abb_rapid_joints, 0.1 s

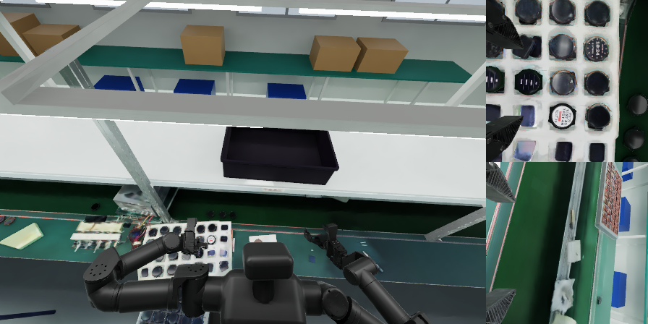R joints 71 -57 -48 -144 -70 24 -13, 375 -331 208, 79 22 -58, 26 -97 -1, 107. L joints -42 102 -67 -142 134 28 55, 242 327 134, 18 2 -98, 12 -99 0, 91. Camera -75 75 1310, 63 1 -78, 5 -100 2
T_ROB_R: MoveAbsJ [70.8,-56.8,-48.0,-143.7,-69.6,23.9,-12.6], vmax, fine, tool0;
T_ROB_R: g_MoveTo 107.1;
T_ROB_L: MoveAbsJ [-41.7,101.6,-67.4,-141.9,134.2,27.9,55.1], vmax, fine, tool0;
T_ROB_L: g_MoveTo 91.4;

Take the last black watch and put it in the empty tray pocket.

Stop;
